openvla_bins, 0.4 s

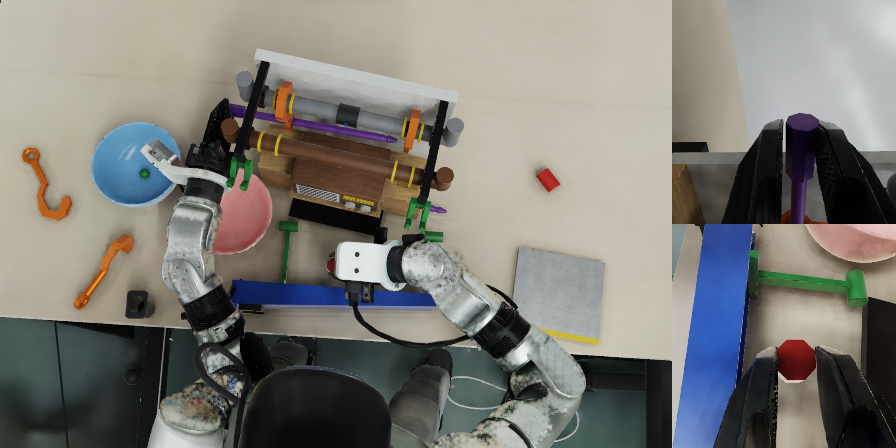R 1 59 900, -76 4 65, 4 -99 11, 20. L -150 -153 845, 19 -95 25, 0 -25 -97, 17. Camera 940, 0 -26 -97

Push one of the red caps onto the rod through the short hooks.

143 129 123 149 127 169 27 128 128 128 128 128 128 4
